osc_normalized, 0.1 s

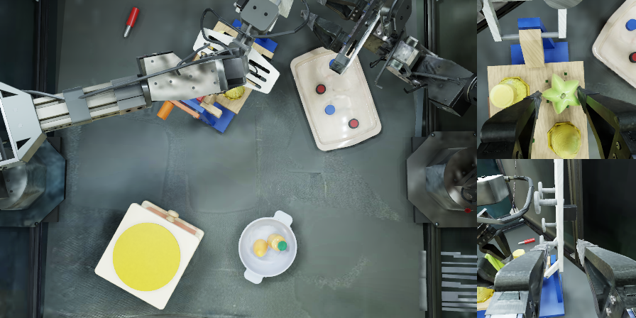R 294 -134 209, 52 85 0, 85 -52 -11, 31. L 235 -25 119, 43 -26 -87, -52 -86 0, 38. Camera -7 -7 856, 6 0 -100, 0 -100 0

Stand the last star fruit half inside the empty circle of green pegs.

[0.000, 0.002, -0.003, 0.002, 0.006, -0.003, 0.06, -0.001, 0.000, -0.002, 0.000, 0.000, 0.000, 1.00]
